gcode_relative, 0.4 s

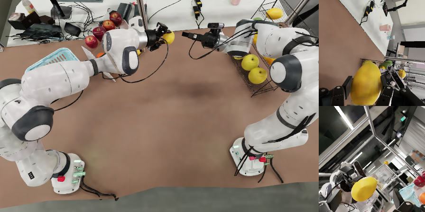R 547 -204 433, 9 94 32, 73 16 -66, 89. L 520 -104 453, 50 -70 -51, 27 -43 86, 56. Camera -160 -21 1158, 40 -2 -92, -9 -100 -2

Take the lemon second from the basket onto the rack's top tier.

T1 G91 G1 X1.2 Y28.8 Z9.1 A1.3 B0.3 C-0.1 S89.4
T2 G91 G1 X1.7 Y-2.3 Z-1.7 A0.1 B0.0 C0.3 S15.1
